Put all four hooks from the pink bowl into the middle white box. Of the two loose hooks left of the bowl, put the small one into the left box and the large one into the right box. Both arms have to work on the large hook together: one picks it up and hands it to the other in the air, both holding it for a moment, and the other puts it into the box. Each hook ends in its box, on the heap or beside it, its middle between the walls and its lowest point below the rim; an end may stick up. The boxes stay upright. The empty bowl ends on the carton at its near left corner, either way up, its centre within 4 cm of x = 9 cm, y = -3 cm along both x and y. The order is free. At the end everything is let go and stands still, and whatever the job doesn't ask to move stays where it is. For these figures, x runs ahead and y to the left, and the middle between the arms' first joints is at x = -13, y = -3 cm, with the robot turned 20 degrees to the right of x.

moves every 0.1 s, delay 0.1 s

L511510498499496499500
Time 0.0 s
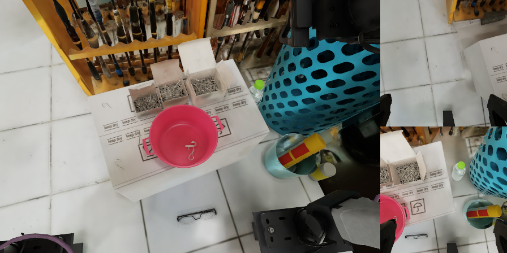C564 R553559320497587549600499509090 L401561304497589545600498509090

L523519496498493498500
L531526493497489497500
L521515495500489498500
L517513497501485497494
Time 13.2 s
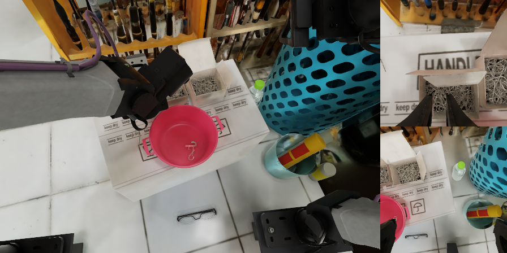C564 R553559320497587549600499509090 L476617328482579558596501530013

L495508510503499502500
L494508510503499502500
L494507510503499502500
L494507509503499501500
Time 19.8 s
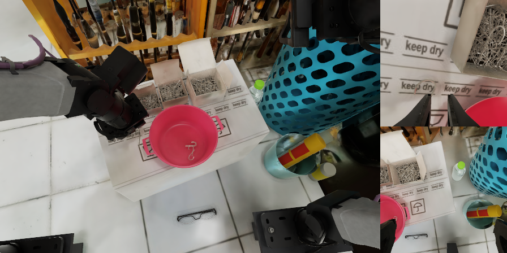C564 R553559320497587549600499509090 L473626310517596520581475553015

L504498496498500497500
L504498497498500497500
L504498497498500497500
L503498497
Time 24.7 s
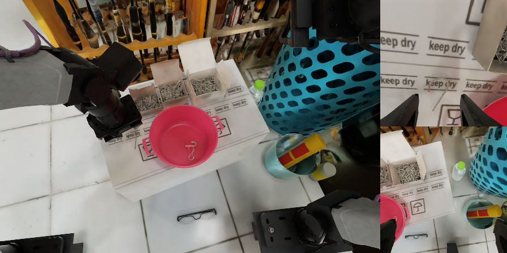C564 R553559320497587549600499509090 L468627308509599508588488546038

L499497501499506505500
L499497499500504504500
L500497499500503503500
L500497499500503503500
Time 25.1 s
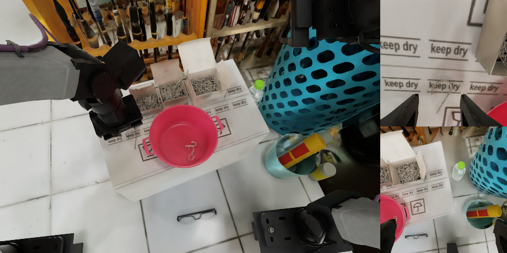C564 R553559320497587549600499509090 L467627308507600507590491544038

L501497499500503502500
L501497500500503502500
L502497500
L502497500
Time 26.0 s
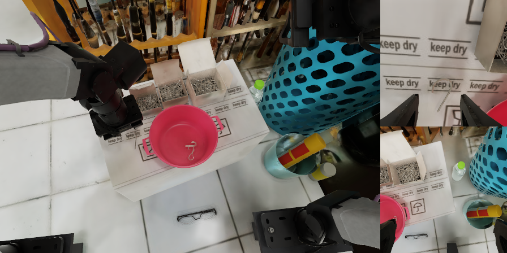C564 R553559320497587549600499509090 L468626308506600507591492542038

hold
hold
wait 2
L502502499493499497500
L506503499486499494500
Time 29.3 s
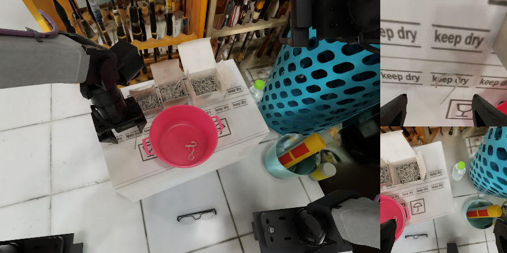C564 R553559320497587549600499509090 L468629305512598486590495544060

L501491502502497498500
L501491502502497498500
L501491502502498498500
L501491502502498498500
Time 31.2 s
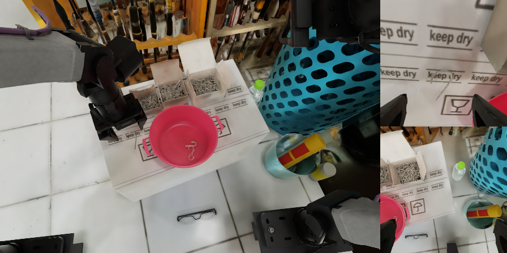C564 R553559320497587549600499509090 L469627306514598489589493546060

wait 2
L499503500499499500500
L498506500498500501500
L498507500
L498510498497500502500
L498513497496500502500
L498515496495500503500
L497517495494500503500
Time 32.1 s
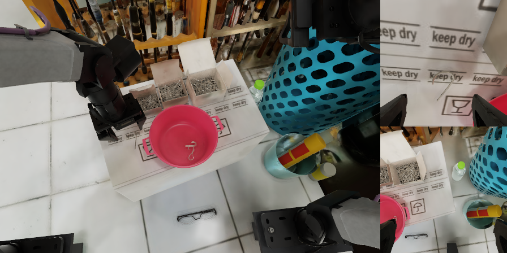C564 R553559320497587549600499509090 L468627306514598488588493546060

L497518495494500503500
L497517495495500503500
L497517495495500503500
L497518495494500503500
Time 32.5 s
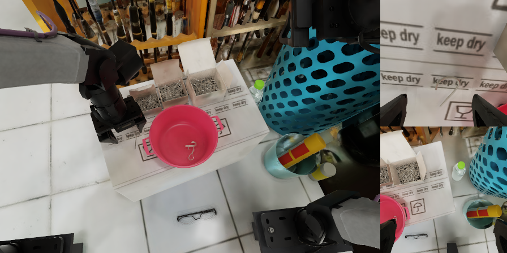C564 R553559320497587549600499509090 L468630305512598486588496546060

L497519494494500503500
L497519494494500504500
L497517494494500503500
L497517494494500503500
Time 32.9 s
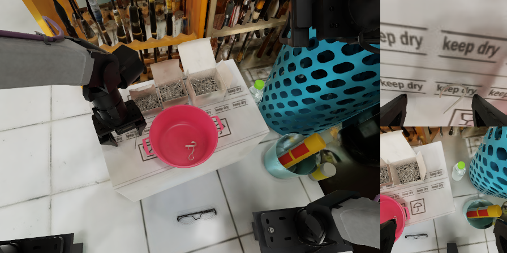C564 R553559320497587549600499509090 L467633304510598483588499547060

L497518494494500503500
L496521492493501504500
L496523491493501504500
L500500500500500500500
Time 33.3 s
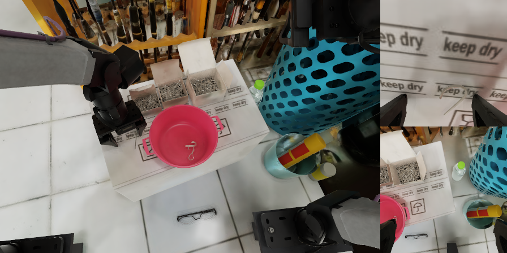C564 R553559320497587549600499509090 L467633304510598482588500547060

hold
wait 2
L500503499499500501495
L499504499499500501495
L499504499499500501490
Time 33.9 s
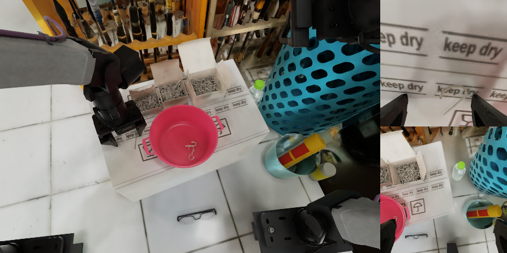C564 R553559320497587549600499509090 L467633304510598482588499547057

L499504499499500501490
L499503499499500501490
L500504499499500501490
L500503499499500501490
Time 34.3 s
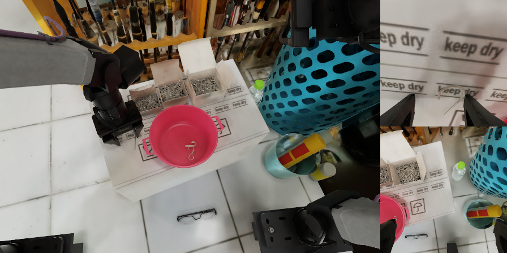C564 R553559320497587549600499509090 L467633304510598482588500547041

L500503499499500501490
L500503499499500501490
L500504499499500501490
L500503499499500500490
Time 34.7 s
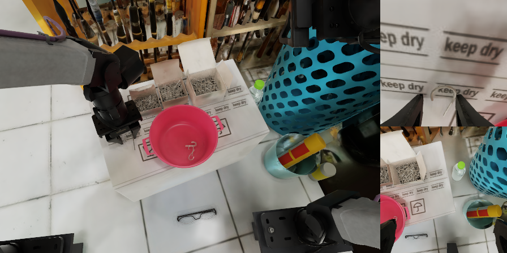C564 R553559320497587549600499509090 L467633304510598482588500547028

L499503499499500501490
L499503499499501501490
L499503499499501501490
L499503499499500501495
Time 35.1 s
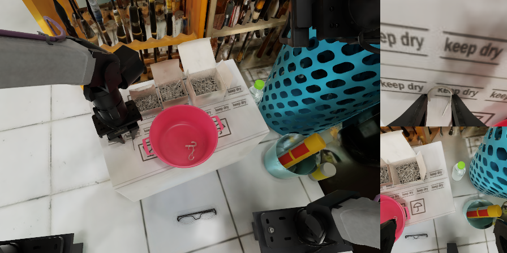C564 R553559320497587549600499509090 L467633304510598482588499547022

L499503499499500501495
L500503499499501501495
L500503499499501501505
L499503499
L499503499
L499503499
L499503499
L499503499
L500503499
L499503499
L499503499
L500503499
L500503499
L500503499
L500503499
L499503499
L500503499
L499503499
L500503499
L500503499
L499503499
L499503499
L500503499
L500503499
L499503499
L499503499
R488506493497500505491 L499492500
R476513486495499511491 L498481501
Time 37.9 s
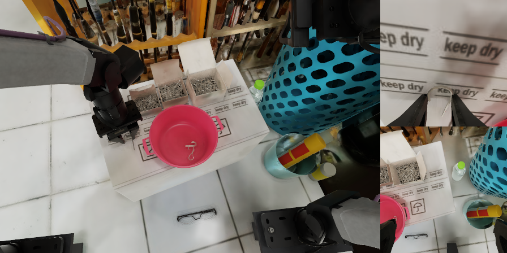C564 R553559320497587549600499508086 L467633304510598482588500547022

R466519480492499516485 L498467503500501492500
R461520477492499519490 L499456505501503485500
R459516478493500521485 L499446504502503478500
R458515479493501521490 L502440505504505474500
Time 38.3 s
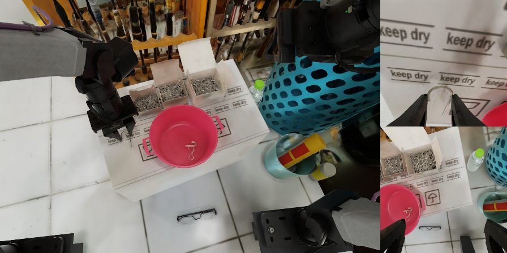C564 R543566314484590541599513510068 L465625305518596480588493547022

R458515480492501522485 L509440504504506472500
R457515480492501522490 L514441503504507471500
R457515480492501522485 L524446502504507471500
R456513480493501523490 L532449501504507471500
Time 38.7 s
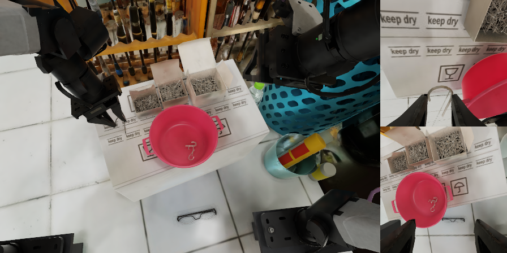C564 R533572308470589534595529508051 L466612307537591482586474544022

R456512482493501523485 L542457502504507470500
R455512484493501523490 L549464503504506470500
R454514488493500523491 L553472504505505469500
R454515491493500524500 L556478506506505469500
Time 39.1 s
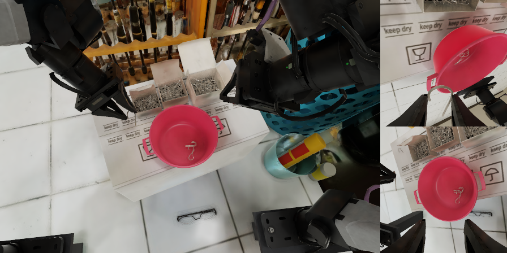C564 R520580301453584525588548504033 L477603308559578480578451540022

R456515496493500523500 L548485505505504476500
R459511500494500522500 L537491504503502484500
R464505502496500520500 L527494504501501490500
R468505504498499515500 L518494503501500493500
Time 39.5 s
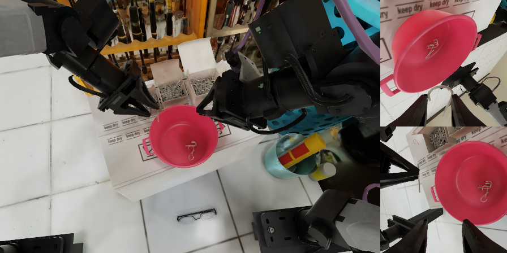C564 R510588300439577520578562498031 L488601308570568480570438536022

R473505503499499511500 L512494502500500494500
R477504504500498508500 L509493502501500495500
R482505503500499506500 L508493501501501495500
R485505502500499504500 L507493501501501495500
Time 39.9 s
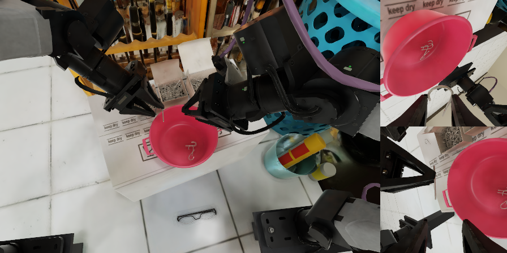C564 R505590301434573520574567497031 L489601309571568480569438537022

R487505500500498504500 L507493500501501495500
R488506500500498503500 L507493500501501495500
R489507500500499503500 L507494500501501495500
R489506499 L507494500501501495500
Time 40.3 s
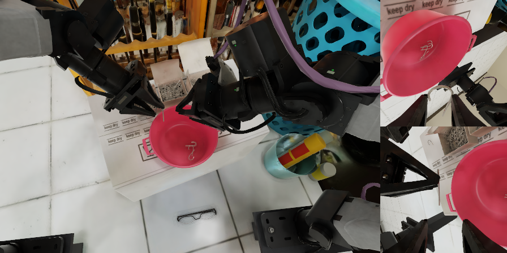C564 R502591302433571519572569498031 L490601309571568481569438537022

R492504499 L507494500501501496500
R494502500 L507494500501501496500
R496502500 L506494500501501496500
R496503499 L506494500501501496500
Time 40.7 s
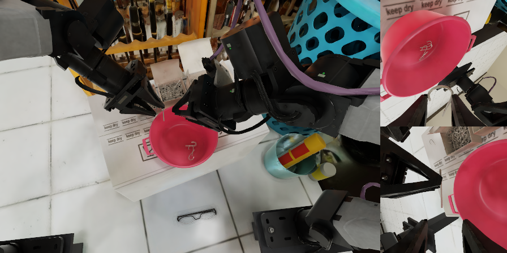C564 R500592302432570520571570498031 L490601309571568481569438536022

R497503498 L507494499501501496500
R497503498 L507494500501501496500
R497503498 L507494500501501496500
R497503498 L506494500501501496500
R497503498 L506494500501501496500
R497503498 L506494500501501496500
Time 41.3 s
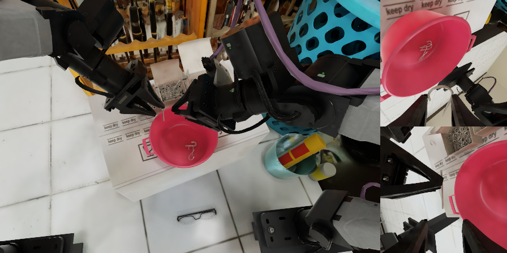C564 R500592302432570520571570498031 L490601309571568481569438537022

R498503498 L506494500501501496500
R499502499 L506494500501501496500
L506494500501501496500
L505495499500501497500
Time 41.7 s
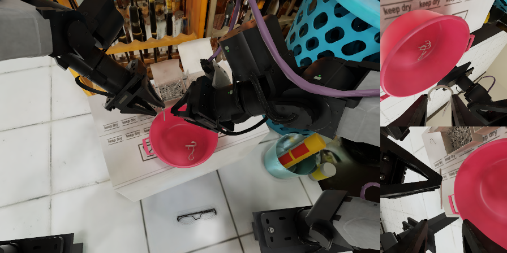C564 R500593302431570519571570498031 L491601309572566481568436536022

L503497499
L502497500
L501498500
L501498500
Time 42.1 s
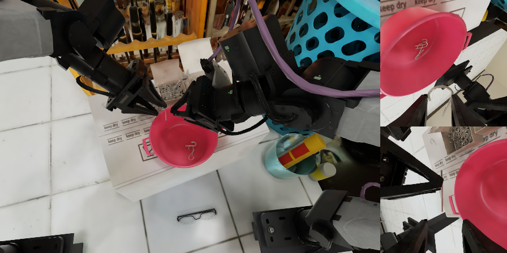C564 R500593302431570519571570498031 L491600309573565480567435536022

L501498500
L501498500
L501498500
L501498500
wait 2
R497502500
R495503501
R494504501
R494504502
R494504502
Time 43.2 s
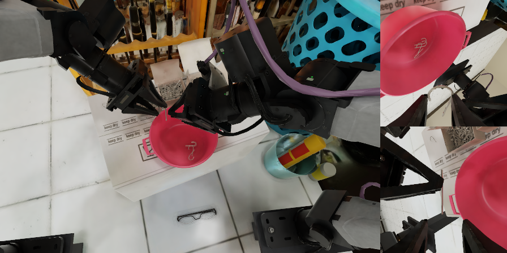C564 R498594301431570518571570498031 L491600308573565480567435536022

R495503503
R495504503
R494504504
R495504504
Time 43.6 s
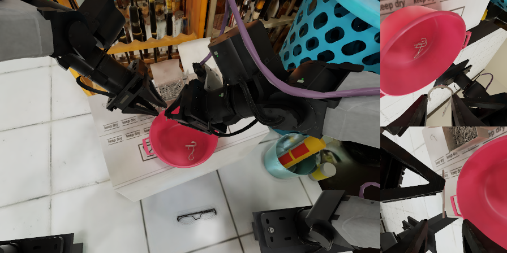C564 R496595301431570517571571498031 L491600308573565480567435536022

R495505505
R495505505
R495504505
R495505505
